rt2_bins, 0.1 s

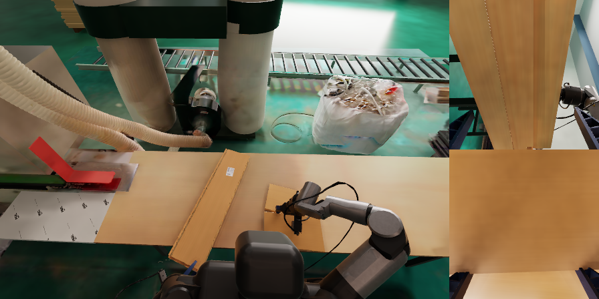R 388 -244 36, 17 -1 -98, 7 100 0, 102. L 125 207 28, 83 -56 0, 0 0 100, 101. Camera -48 62 1046, 65 4 -76, 4 -100 -1

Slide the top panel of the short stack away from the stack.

0 123 128 128 128 128 128 0 128 129 128 129 128 126 0
